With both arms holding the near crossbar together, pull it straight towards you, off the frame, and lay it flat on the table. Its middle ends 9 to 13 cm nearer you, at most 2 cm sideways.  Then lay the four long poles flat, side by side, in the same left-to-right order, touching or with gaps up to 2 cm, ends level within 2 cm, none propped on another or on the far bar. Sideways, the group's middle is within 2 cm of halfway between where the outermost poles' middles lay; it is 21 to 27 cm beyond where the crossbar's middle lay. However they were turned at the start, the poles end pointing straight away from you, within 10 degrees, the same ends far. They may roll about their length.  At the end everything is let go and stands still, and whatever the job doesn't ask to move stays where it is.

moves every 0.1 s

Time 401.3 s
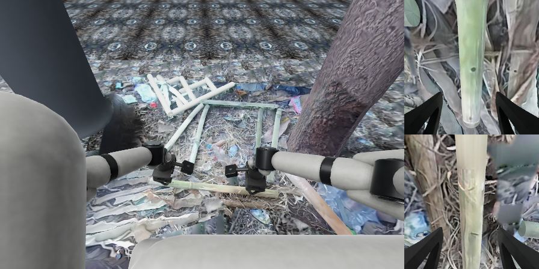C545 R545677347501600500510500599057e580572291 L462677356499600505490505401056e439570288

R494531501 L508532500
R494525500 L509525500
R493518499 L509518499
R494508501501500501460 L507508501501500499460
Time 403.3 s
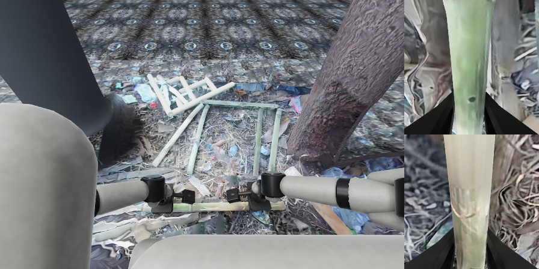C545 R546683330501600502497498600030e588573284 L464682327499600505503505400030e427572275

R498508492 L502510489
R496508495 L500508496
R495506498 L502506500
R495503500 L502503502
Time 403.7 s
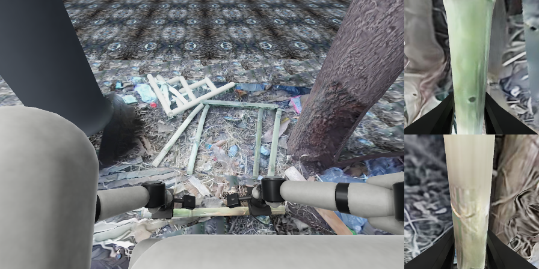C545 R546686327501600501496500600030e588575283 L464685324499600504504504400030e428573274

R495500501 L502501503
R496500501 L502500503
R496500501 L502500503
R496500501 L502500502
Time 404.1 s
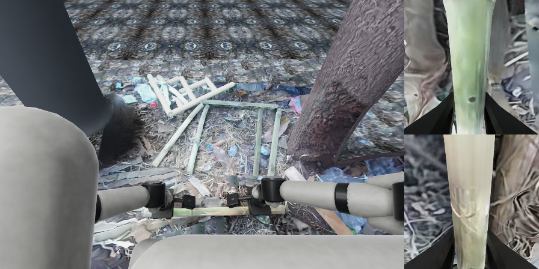C545 R546686328501600501496499600030e588575283 L464685325499600505504505400030e428574274

R497500500 L502500501
R497500500
R498500500
R498500500
R498500500500500500525 L501501500500500500525
R498500500500500500525 L501501500500500499525
R498500499500500500522 L501501499500500499521
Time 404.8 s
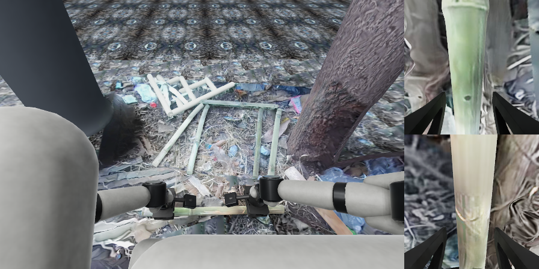C545 R543685328500600501496499600052e587575283 L465685326500600506503506400051e428574274

R505501498 L497501497
R507502498 L497501498
R506502499 L497501498
R505502499 L497501498
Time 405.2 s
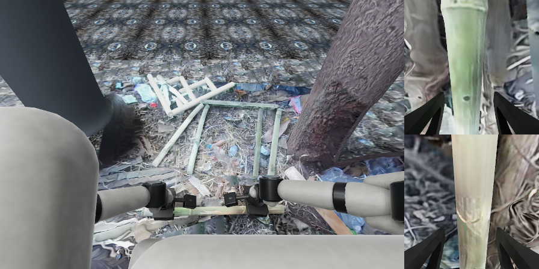C545 R544685328499600501496499600054e588575283 L465685325500600506503506400052e428573274

R504494500 L498494499
R503487500 L500486500
R501477501 L499476500
R501470502 L496470500
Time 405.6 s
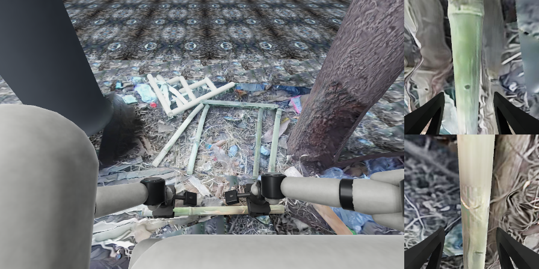C545 R544679327499600501497499600054e590572283 L466678325501600506503506400052e425570274

R501473505500504501500 L496474503499496500500
R503479507500508502500 L496480507499493499500
R501490510500514505500 L497489512499489496500
R500498514501518506500 L499495515500487494500
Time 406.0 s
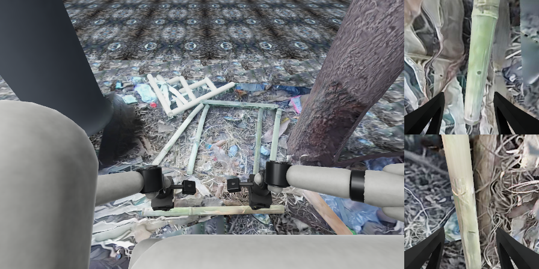C545 R544671332495600502511499599054e593569283 L466670330505600506514506401052e423567273

R500502515502523507500 L498498520501483493500
R497504513501526509500 L501502518500480491500
R495504516503529510500 L501502523501478490500
R496504519504532510500 L503501525503477490500
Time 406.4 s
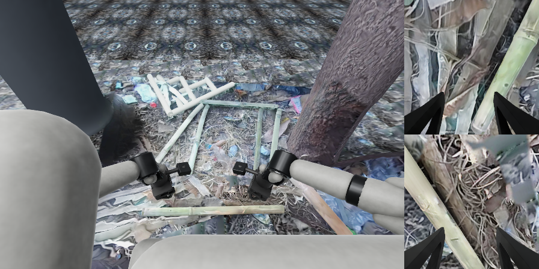C545 R546671341485598511550498586054e592578277 L465669340516598513543505410052e424572272

R490505518505533510500 L504501526503475490500
R489505518506534510500 L505502525503474490500
R488505518507534509500 L505502527505474491500
R488505518508534507500 L507502526505474491500
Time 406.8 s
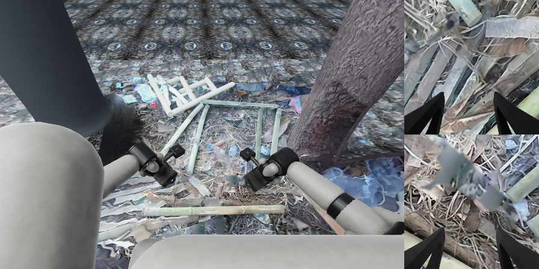C545 R545671352485594531586497551054e583594269 L465667354522593529574504432052e429581271

R487504518508533506500 L507502524505475492500
R486503519507533506500 L507502524505476493500
R488502520507531504500 L507502523504478495500
R489502520506529503500e432515497 L507502521504479496500
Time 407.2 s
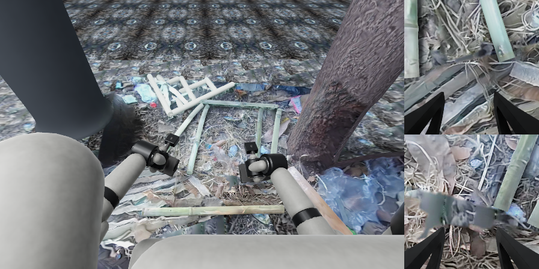C545 R543671360499589545600498507054e562605264 L465666366516588544592503462052e439591270

R492501517504524502500e434506503 L508501519502482497500
R491501514502521502500 L508502515500485497500
R492500512501516501500 L506501512500489498500
R494500510501512501500 L505500509500492499500
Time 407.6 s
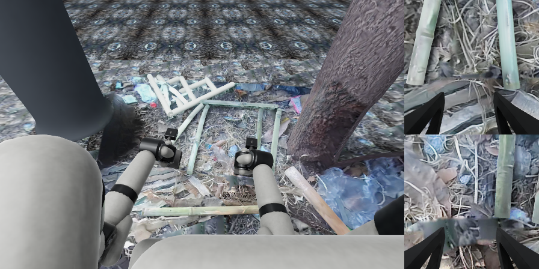C545 R542671366510588547598499480054e541605267 L466665372509587549598501480052e448595273

R496500505501506501500 L504502504499496500500
R498501501 L503501501e511506500
R500502499e488498500 Le508505498
R501502500e488498500 L503501499
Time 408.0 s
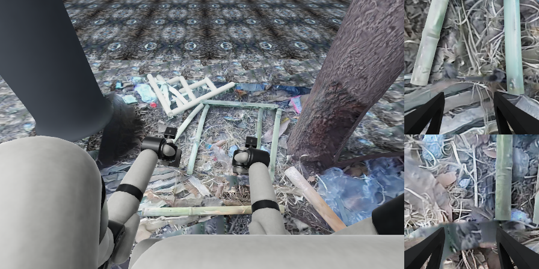C545 R542671366512588546597499477054e536603268 L465666373506587549599502484052e451597273

R498501499 L505503498
R498499501 L504502498
L504501499
L502501499
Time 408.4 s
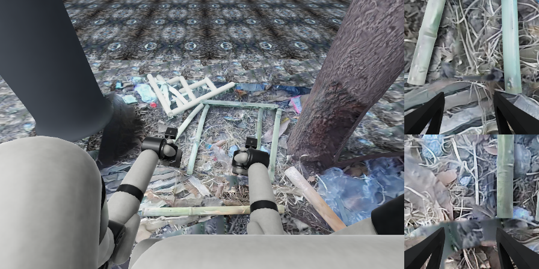C545 R541672366511588546597500476054e535603268 L466666373507587548599501483052e451597273

L502501499
L500501500
hold
hold
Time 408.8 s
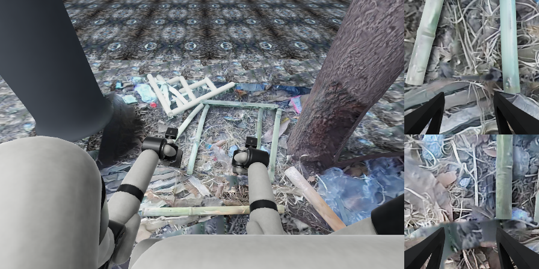C545 R541671366512588546597499476054e535603268 L466666373507587548599501483052e452597273

hold
B505496500
B508493501
B512490501
B514488501
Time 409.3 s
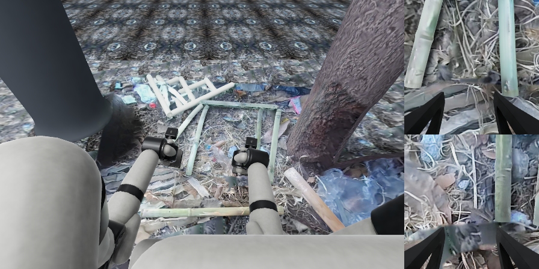C545 R541672366512588546597500476054e535603268 L466666373507587548599501483052e452597273

B515487501
B515487502
B515487502
B515487502
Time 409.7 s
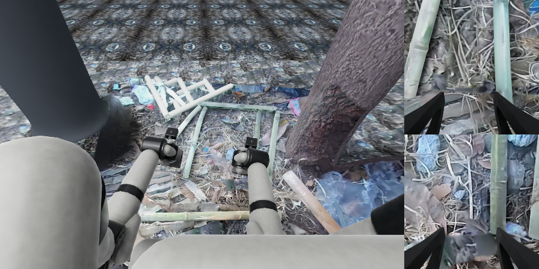C545 R541671366512588546597500476054e535603268 L467666373507587548599501483052e452597273

B515487501
B515487501
B515487501
B515487501
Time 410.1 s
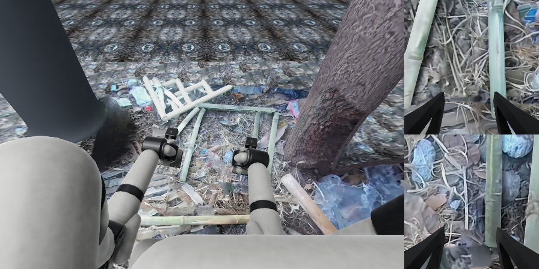C545 R541671366512588546597500476054e535603268 L467666373507587548599501483052e452597273

B515487502
B514487502
B514487502
B514487501
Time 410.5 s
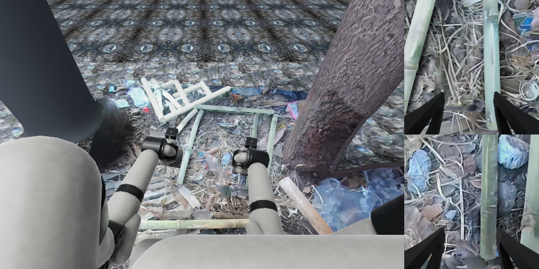C545 R541671366512588546597500476054e535603268 L467666373507587548599501483052e452597273

B515487501
B515487501
B515487501
B515487502
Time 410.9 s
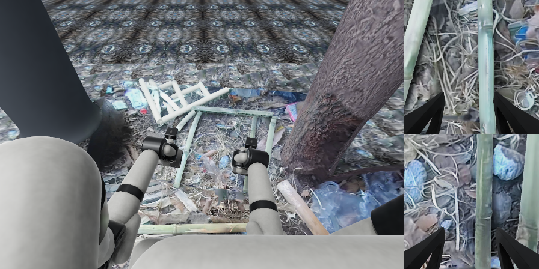C545 R541671366512588546597500476054e535603268 L467666373507587548599501483052e452597273

B515487502
B515487502
B515487501
B515487501
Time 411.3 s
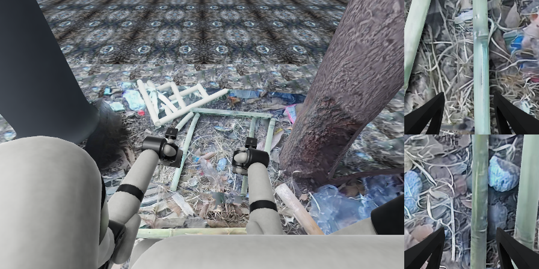C545 R541671366512588546597500476054e535603268 L467666373507587548599501483052e452597273

B515487501
B515487502
B515487502
B514486502
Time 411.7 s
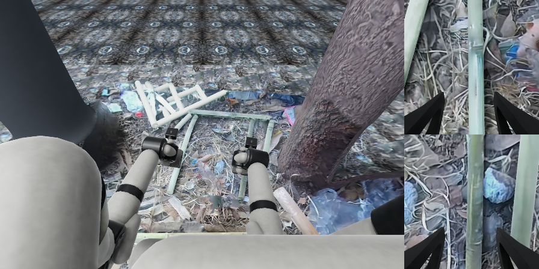C545 R541671366512588546597500476054e535603268 L467666373507587548599501483052e452597273

B514486501
B514487501
B511490501
B508494501
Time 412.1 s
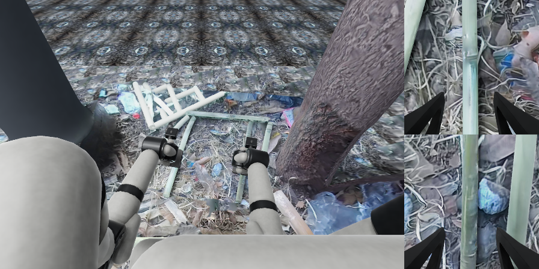C545 R541671366512588546597500476054e534603268 L467666373507587548599501483052e451597273

B504497501
hold
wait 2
L500506499
L500512499
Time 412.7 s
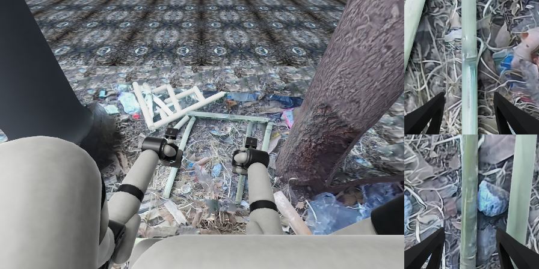C545 R541671366512588546597500476054e535603268 L466667372508587548599501483052e452597273

L500522499
L500529498499499500500
L501531498
L502527501
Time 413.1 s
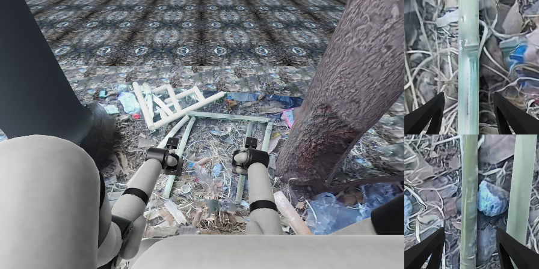C545 R541671366512588546597500476054e535603268 L467679371507588546599500484052e455597275

L501520503
L500514503
L499505504501500500460
L500500504501500500460
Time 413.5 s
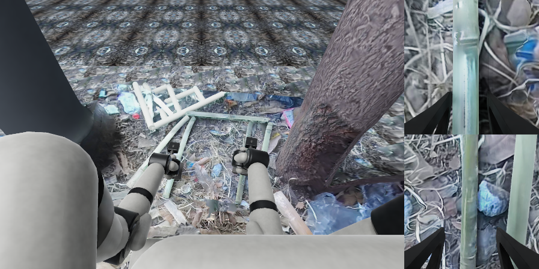C545 R541671366512588546597500476054e535603268 L467685371508588546599500484032e458596278

L499498503501500500462
L499499503501500500475
L498499502501500500475
L498499502501500500475
L499496500
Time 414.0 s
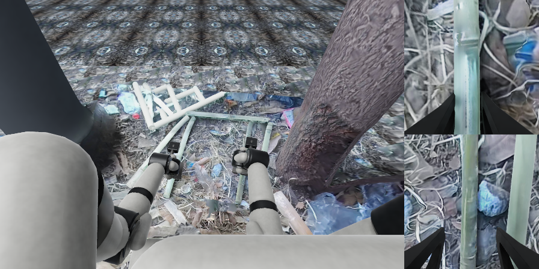C545 R541671366512588546597500476054e535603268 L467684371508588547599500483025e458596277

L499493498
L509489492500497498490
L518486488500496496490e505517477
L536489484500494491490e518520474
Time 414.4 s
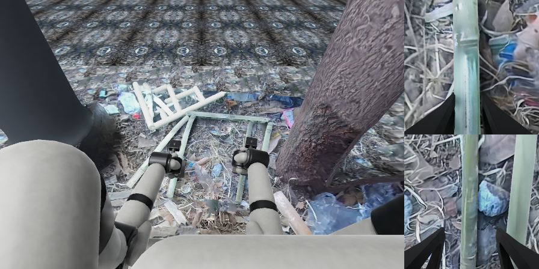C545 R541671366512588546597500476054e535603268 L472679368510587548599496488025e459600271

L549494480499492488490
L558501479498491486490
L559504482498491485490
L549504487499492488490
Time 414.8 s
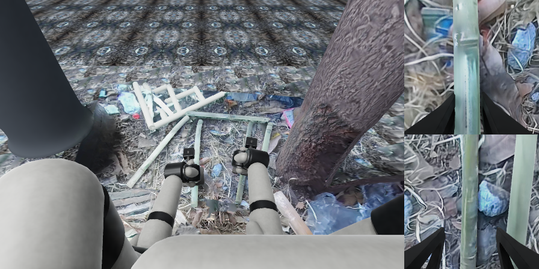C545 R541671366512588546597500476054e535603268 L493681359520586547597478500025e470606263

L539500493501493490490e536507486
L521497499502496494490e525504491
L510497501501499497490
L501497503
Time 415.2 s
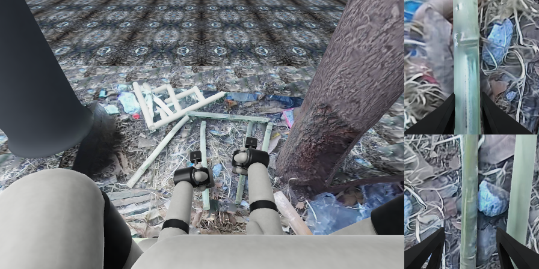C545 R541671366512588546597500476054e535603268 L501681358524584548596471504025e478607260

L500497503
L500497503
L500497503
L500498502
hold
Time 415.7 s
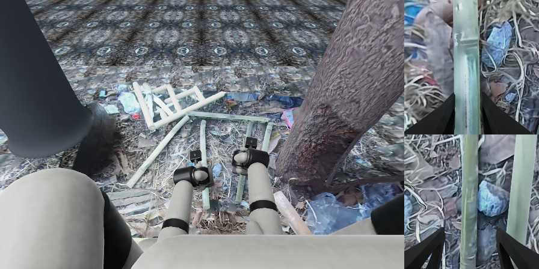C545 R541671366512588546597500476054e535603268 L500681359523584549596471504025e478607260

hold
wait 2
R499505500498501500500 L502501500
R499510500497501500500 L503502500
R499518500495501501500 L506505500
